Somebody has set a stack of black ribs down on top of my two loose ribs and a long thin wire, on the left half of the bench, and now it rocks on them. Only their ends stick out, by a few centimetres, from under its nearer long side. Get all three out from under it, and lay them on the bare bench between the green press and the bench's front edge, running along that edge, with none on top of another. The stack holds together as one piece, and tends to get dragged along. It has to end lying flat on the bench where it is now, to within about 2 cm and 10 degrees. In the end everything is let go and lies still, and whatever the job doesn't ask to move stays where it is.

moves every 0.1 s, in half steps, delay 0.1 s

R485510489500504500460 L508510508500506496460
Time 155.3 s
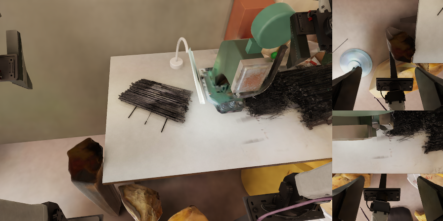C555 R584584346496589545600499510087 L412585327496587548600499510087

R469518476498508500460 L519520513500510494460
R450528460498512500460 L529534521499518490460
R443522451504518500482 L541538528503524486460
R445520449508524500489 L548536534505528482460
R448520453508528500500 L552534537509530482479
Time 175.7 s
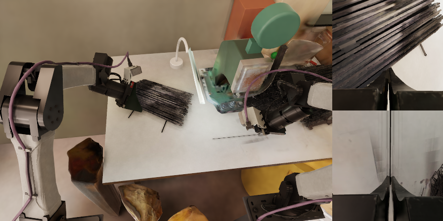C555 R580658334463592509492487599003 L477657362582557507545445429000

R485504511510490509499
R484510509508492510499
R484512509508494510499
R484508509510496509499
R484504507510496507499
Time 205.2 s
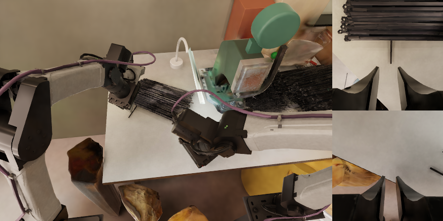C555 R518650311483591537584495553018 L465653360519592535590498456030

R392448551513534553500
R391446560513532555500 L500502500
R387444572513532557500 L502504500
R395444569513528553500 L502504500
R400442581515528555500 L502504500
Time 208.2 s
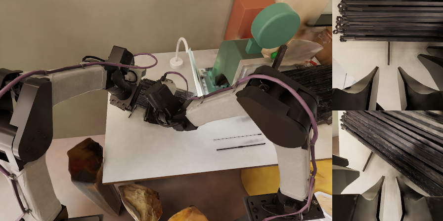C555 R479657357458563565587548510018 L466654359519591536590499457030

R477472511501496512500 L500506500
R477472511501496512500 L500506500
R477472511501496512500 L500506500
R477472511501496512500 L500506500
R477474511501496512500 L500506500
R477474511501496512500 L500506498
R480474509503498510500 L500506498
R482474507502498508500 L500504498
R482474507502498508500 L500506498
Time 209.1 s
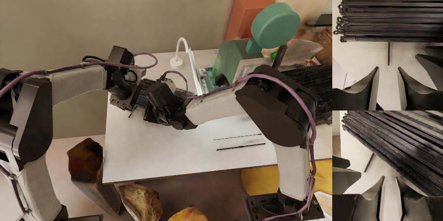C555 R479657357456563564586550510018 L466654359519591536590499457030

R482474507502498508500 L498506498
R482474507502498508500 L498506498
R482474507502498508500 L498506498
R484474507502498508500 L498506498
R484474507502498508500 L498506498
R484474507502500508500 L500506498
R484474507502500508500 L500504498
R484474507502500508500 L500504498
R484474507502500508500 L500504498
R484474507502500508500 L500504498
R481474513504498508483 L500516498
R479476517504498508483 L500528498
R483480515502500506493 L500526498
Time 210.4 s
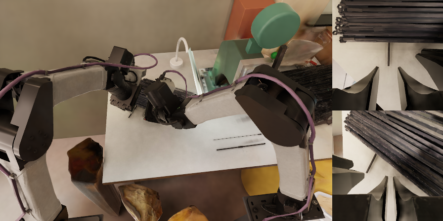C555 R477656358455562564585551511000 L466656359518592535590499457030

R485486517 L500524502
R485488519 L502516506
R487488517 L502512506
R489488517 L500512504
R489488515 L500514502
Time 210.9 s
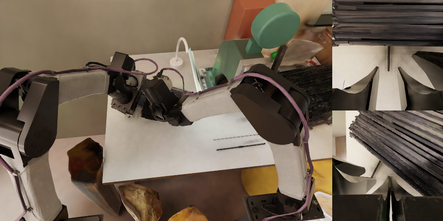C555 R475656361455562564585551510000 L466660359518592535590499457030

R489486515 L500512502
R487486517 L500514502
R487488517 L500514502
R489488515 L500514502
R493488510 L500512500
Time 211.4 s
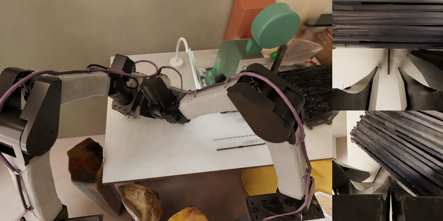C555 R474656363455562564585552510000 L466661359519592536590499457030

R494488506 L500512498
R494486506 L498512496
R494486506 L498512496
R494486506 L498512496
R494486506 L498512494
R494486504 L498512494
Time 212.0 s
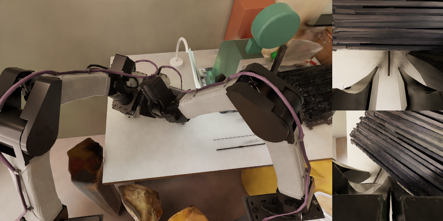C555 R473656364455562564585552510000 L466661360519591536590499457030

R496490502 L498512494
R498492502 L498512494
R498494500 L498512494
R498494500 L498512494
R498494500 L498512494
R498494500 L498512494
R498494502 L498512494
R498494502 L498512494
R498494500 L498512494
R498494500 L498512494
R498494500 L498512494
R498494500 L498510494496498502470
R498494500 L498510494496498502470
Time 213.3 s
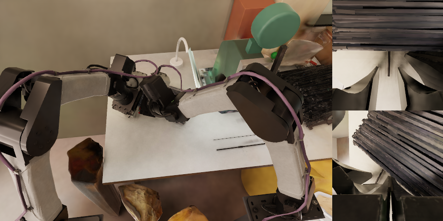C555 R473655364454562564585552510000 L466661360519591537590498457015

R498494500 L494506494496498502486
R498494500 L492502494
R498494500 L492494494
R498494500 L492486494
R498494500 L492484494
R498494500 L492482494
R498494500 L485482481
R498494502 L478482465
R498494502 L469484447
R498494502 L464484430
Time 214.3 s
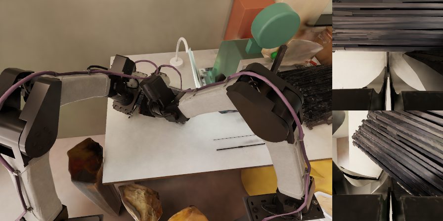C555 R473655364454562564585552511000 L466661358520590538590499457003

R500494502 L460484418494502502498
R502496504 L456484412492502502498
R502496504 L449484404492504502498
R504496506 L445482403492504502498
R506496506 L454482424492506502498
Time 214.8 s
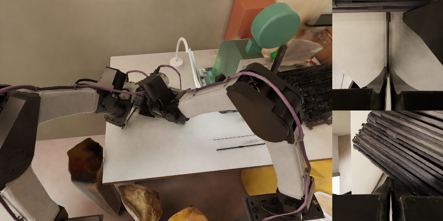C555 R472655363452562562584553512000 L459661344519590539590499457003

R506496508 L452482428492508502497
R508496510504504500500 L450482424494512502498
R508496510504504498500 L450482422494512502498
R508498510504506498500 L448482423494516500498
R508498510504506498500 L446482429494518500498
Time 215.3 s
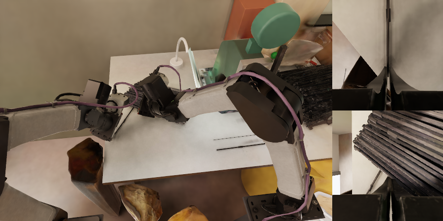C555 R472655363452562562584553512000 L451661333519591538589501455003

R510498509504506498500 L457482438494520498498
R511498511504506498500 L474480451494520498498
R514486495504506498500 L488480461494520500498
R519474479504506500500 L492480464494520500498
R536464456504506500500 L492478466494518500498
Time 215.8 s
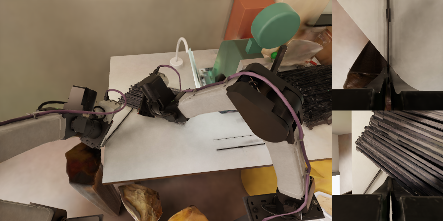C555 R472655363452562562584553512000 L446660327521591536585500448003

R553452441504506500500 L492478466494516498498
R551446435504506502500 L492480468494514498498
R549448433502504500500 L496478464494516500498
R553460429 L498474458494520500498
R549480439498504494500 L500476460494518500498
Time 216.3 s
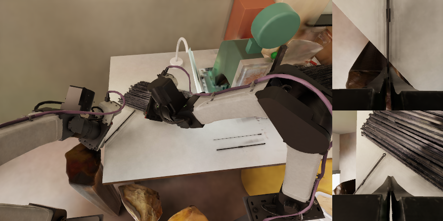C555 R480645352451560563584553514000 L446658326524591534581501442003

R551490433495498482500 L516478455494524500498
R554494429494492470500 L532480454494530498498
R553500433494492470500 L534476466498530496498
R560502427494490466500 L539474470498530496498
R568508420494488460500 L543472474500528496498
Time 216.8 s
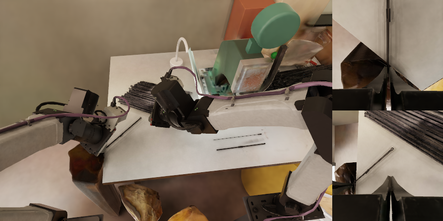C555 R485639341453565560587547518000 L449657320526592528574500432003

R574512418492488458500 L547470476502528494498
R578508416494486456500 L551466479504530494498
R586504418494484454500 L555464483504530494498
R584504426494486456500 L555462485504530492498
R589498431494484456500 L560460491504530492498
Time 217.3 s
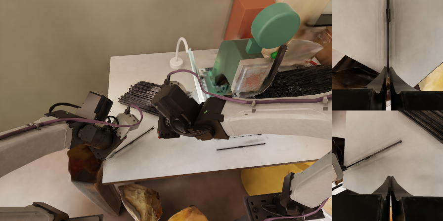C555 R495637325461577551592528528000 L458657314530593521560499420003

R593492435496484454500 L566458493504530492498
R585486444498486458500 L564462493504530492498
R588474450498484460500 L568468491502530494498
R594468455498484458500 L572472488500530494498
R594470461498484460500 L570470490500528494498
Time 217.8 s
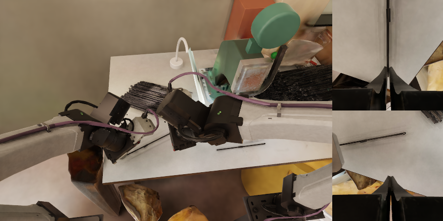C555 R505634316471584545592513537000 L469655313533593517546500411003

R600466467498492468500 L572470494500524494498
R609466472499500474500 L574470496500520494498
R615462476499506478500 L578472496500518494498
R591474483499508482500 L556472497500512494498
R594478495499510482500 L558472501500508494498
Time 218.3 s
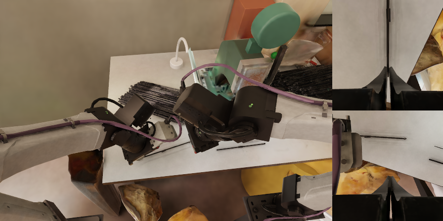C555 R518625311476587543591506540000 L482654311536593512533500405003

R600478505499514482500 L568474505500506496498
R609468511499516486500 L584474504500508496498
R588472504501510488500 L564476505500506496498
R586470506499508488500 L562474507500504496498
R587470510497506488500 L571474510502504496498
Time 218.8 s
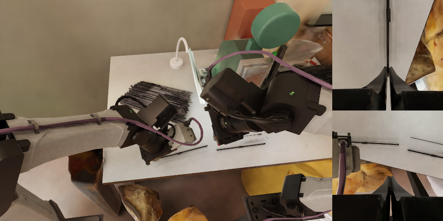C555 R532619314482587545594503533000 L494654311537593509527499404003

R597464517496510490500 L587476512502506496498
R574472504496504492500 L566476507
R572472498494500492500 L562478507500504498498
R574474498492500490500 L569476509500504498498
R586468506492504492500 L584476508500508498498
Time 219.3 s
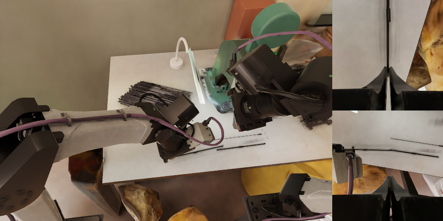C555 R545612320487587547597501525000 L509654312538592508523499403003

R568474499494500494500 L562478503
R566474495494498494500 L558478503498504500498
R568474495492498494500 L562478505498504500498
R578466502492502494500 L580478506498506500498
R558476495492498496500 L558480501498506500498
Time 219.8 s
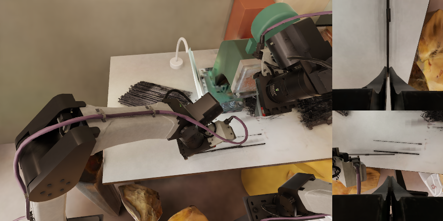C555 R560604326491587548599500517000 L524654314539592506518499402003

R554478493492494496500 L554482499498506500498
R558480495488494497500 L554484501498506502498
R570472504488500499500 L570486504498508500498
R548482500488496499500 L552486499498506500498
R542486496488494499500 L540492498
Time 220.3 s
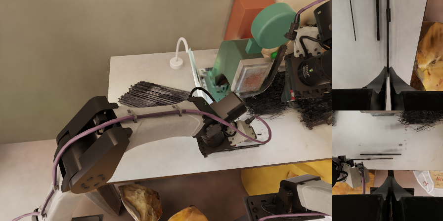C555 R574596330496586550599499510000 L538656315541591505513500401003

R542488494488494501500 L534494498
R548482500488498501500 L540496502
R540486500488498501500 L534496500
R526492495488494503500 L528498499
R518498491488494505500 L524498501
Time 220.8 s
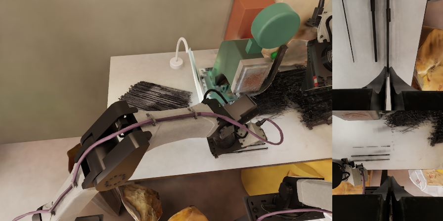C555 R583591334498587549600498509000 L544659315540592504512499401003

R513498489490496504500 L522498501
R509500490490496504500 L520498499
R505502490490496504500 L514496499
R499506488490496504500 L508500498
R495510486490498504500 L502504498
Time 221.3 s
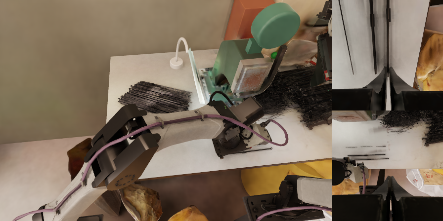C555 R587589334497587549600498510000 L548661316541591504512499401003

R493510486490498504500 L500508496
R493510486490498504500 L500512496
R493510486490498504500 L498510496
R493510488490498504500 L496508496
R493510488490500504500 L494508494
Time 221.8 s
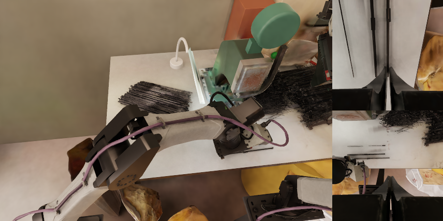C555 R587589334497588548599497510000 L549661316541591504512499401003

R493510488492500504500 L494508494
R493510488492500504500 L494508494
R493510486492500504500 L494508494
R493510486492500504500 L494508494
R493510488492500504500 L494508494
R493510486492500504500 L494508494
R493510486492500504500 L494506494
R493510488492500504500 L494506494
R493510488492500504500 L496506496
R493510488492500504500 L496506496
R493510486492500504500 L496506496
R493510488492500504500 L496506496
R493510488492500504500 L496506496
R493510488492500504500 L496506496
R493510488492500504500 L496506496
R494510490492500504500 L496506496
R494510490494500504500 L496506496
R494510490494500504500 L496506496
R494510490494500504500 L496506496
R494510490494500504500 L496504498
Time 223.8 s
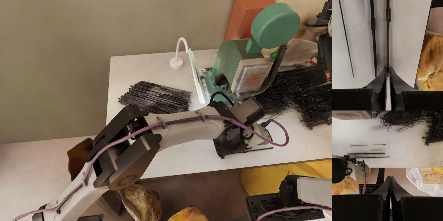C555 R587589334497588547599498510000 L549661316541591504513499401003

R494510490494500504500 L496506496
R496510490494500504500 L496506496
R496508492494500504500 L496504498
R498508494494500502500 L496506498
R500508494 L496506496
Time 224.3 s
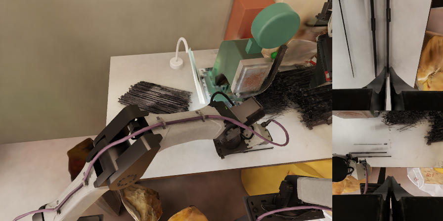C555 R586590333495588547599499511000 L549661316541591504513499401003

R500508496 L496506496
R500506496 L496506496
R502506498 L496506496
R502506498 L496504496
R500506498 L496504496
R502506498 L496504496
R502506498 L496504496
R502506498 L496504498
R500506498 L496506498
R500506498 L496504498
R500506498 L496504498
R502506498498500500530 L496504498500500502514
R502506500498500500530 L496504498500500502512
R502506500498500500523 L496504498498500502509
R500506500 L496506494
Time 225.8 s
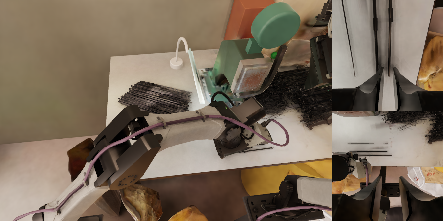C555 R586590333495589546599500511030 L549661317541591505513500401014

R500506500 L496506494
R500506500 L496504494
R500506500 L496506494
R500506500 L496488494
R500504500 L496472494
L490444493
L484416493
L476392497
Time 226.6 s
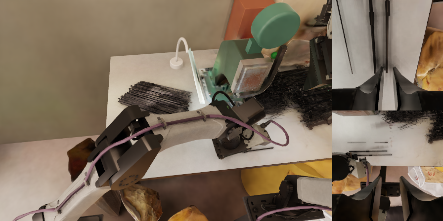C555 R586590333495589545599500511030 L545661314533594502513497401014

L472370503505502488500
L466348506507502482500
L480354509509502478500
L493374514511502477500
L479390515509502480500
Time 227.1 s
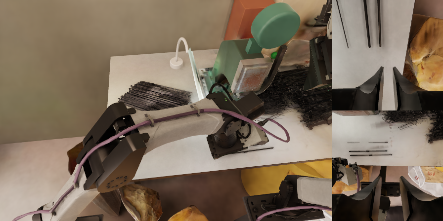C555 R586590333495589545599500511030 L539651312532595501513497401014

L463396512507502484500
L455386512507502482500
L465378516511504477500
L477386513511504475500
L481400511509504478500
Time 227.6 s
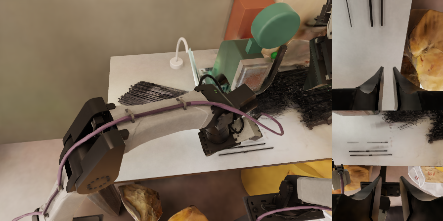C555 R586590333495589545599500511030 L531644312531595501514497401014

L484412509507504480500
L484416509507504480500
L487416511507504478500
L489412511509506478500
L493410510509506478500
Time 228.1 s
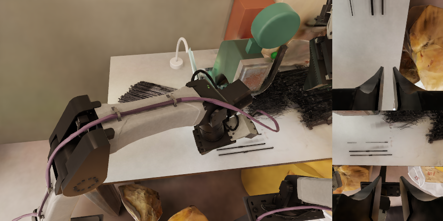C555 R586590333495589545599500511030 L527642311530595501515496401014

L493412510509506478500
L495418510509504478500
L497422510509504478500
L501426510509504478500
L503428510509504478500
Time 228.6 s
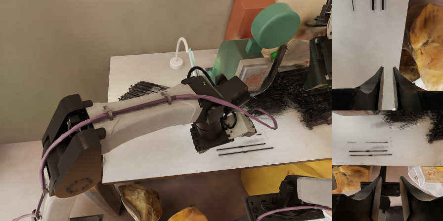C555 R586590333495589545599500511030 L526640311530595501514496401014

L503428512509504478500
L505426512509504478500
L505426512509504478500
L505426512509504476500
L505424512509504476500
L507424512509504476500
L507424514509504476500
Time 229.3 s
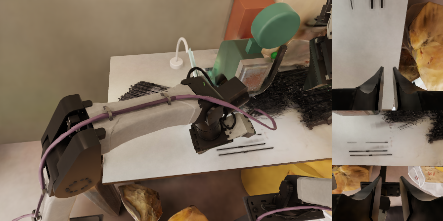C555 R586590333495589545599500511030 L526640311530596500514496401014

L507424514509504476500
L507424514509504476500
L507424514511504475500
L500500500500500500500
L500500500
hold
L502492504
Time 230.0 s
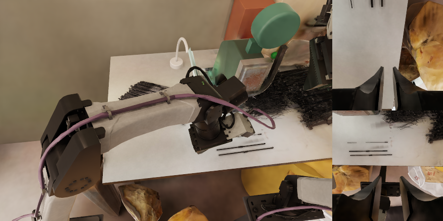C555 R586590333495589545599500511030 L524642310527596498514494401014

L506480508504500492500
L508476508506500492500
L508476508506500492500
L508476508506500492500
L508476508506500492500
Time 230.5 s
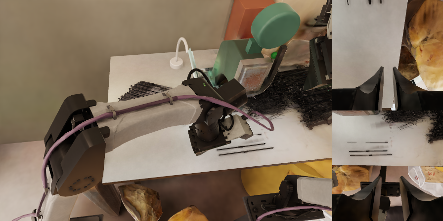C555 R586590333495589545599500511030 L524642310527596498514494401014

L508476508506500492500
L508478508506500492500
L508478508506500492500
L508476508506500492500
L508476508506500492500
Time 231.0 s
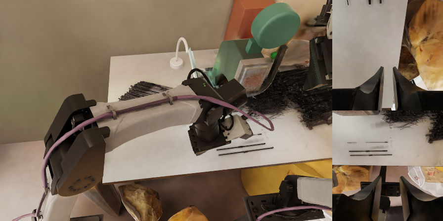C555 R586590333495589545599500511030 L524642310527596498514494401014

L508478508506500492500
L508476508506500492500
L508476508506500492500
L508478508506500492500
L508476508506500492500
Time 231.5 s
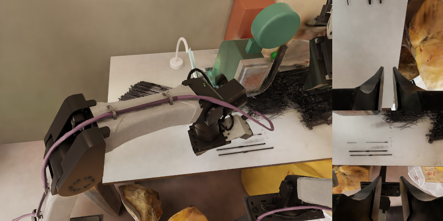C555 R586590333495589545599500511030 L524642310527596498514494401014

L508476508506500492500
L508478508506500492500
L508478508506500492500
L508476508506500492500
L508476508506500492500
L508478508506500492500
L508476508506500492500
L508478508506500492500
done
